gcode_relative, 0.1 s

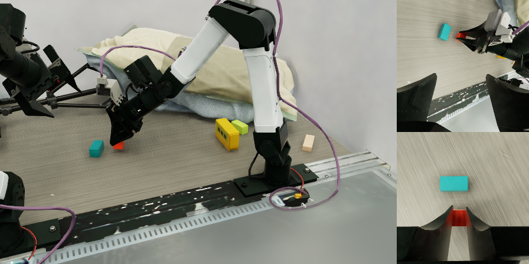R 286 36 43, 34 74 -59, 91 -42 0, 24. L 206 155 208, 58 -48 -66, -1 -81 58, 87. Camera -699 160 580, 83 -31 -47, -35 -94 0

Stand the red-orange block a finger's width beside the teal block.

T1 G91 G1 X-3.2 Y-0.5 Z-6.0 A-0.5 B0.4 C0.3 S13.3
T2 G91 G1 X0.0 Y0.0 Z0.0 A0.0 B0.0 C0.0 S86.5
